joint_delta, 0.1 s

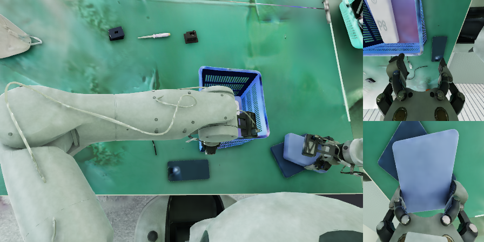R joints -84 -6 48 -107 -53 -30 25, 251 -352 26, 11 30 -95, 94 -35 0, 105. L joints 7 -58 7 -115 20 -5 -72, 282 44 162, 0 -14 -99, -100 -1 0, 79. Camera 151 195 853, 26 -10 -96, -3 -100 10

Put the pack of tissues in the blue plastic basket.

R500500500500500500500487 L509535538379533599451499
